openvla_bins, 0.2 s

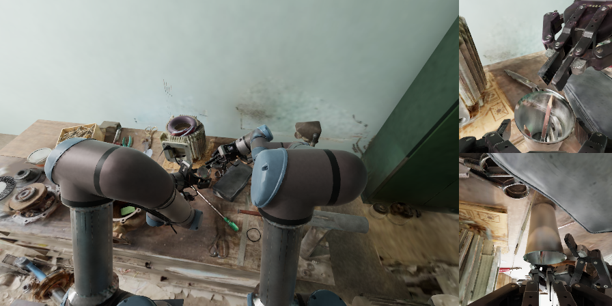R -98 56 988, -83 45 33, 12 72 -68, 13. L -124 110 1031, 53 -4 85, 76 47 -45, 87. Camera 905, 0 -68 -73

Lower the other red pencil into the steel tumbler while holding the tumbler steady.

137 121 122 128 128 128 39 118 126 108 128 128 128 254
